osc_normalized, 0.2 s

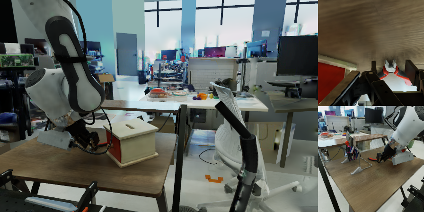R 605 53 20, 54 -8 -84, 16 99 1, 49. Camera -56 -398 373, 94 25 -25, 26 -97 0

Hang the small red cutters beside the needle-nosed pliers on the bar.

[0.000, 0.000, 0.000, 0.000, 0.000, 0.000, 0.82]
